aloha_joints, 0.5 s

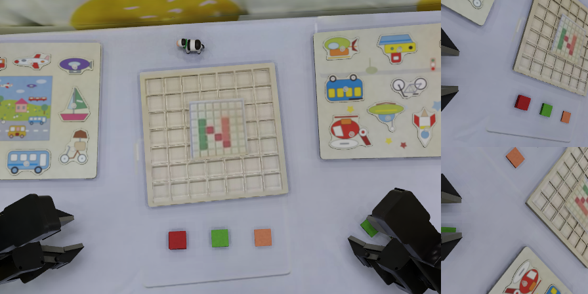R joints 45 -19 0 -144 29 51 49, 204 -212 47, 36 35 -86, 69 -72 0, 34. L joints 39 24 8 -138 -35 30 -76, 219 220 71, 17 -48 -86, -94 -34 0, 35. Camera 158 5 837, 23 -1 -97, -4 -100 0
[0.673, 0.423, 0.137, -2.412, -0.606, 0.529, -1.327, 0.33, 0.791, -0.324, 0.006, -2.514, 0.498, 0.899, 0.856, 0.32]

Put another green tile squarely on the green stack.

[0.673, 0.423, 0.137, -2.412, -0.606, 0.529, -1.327, 0.33, 0.830, -0.290, -0.105, -2.508, 0.422, 0.883, 0.830, 0.33]
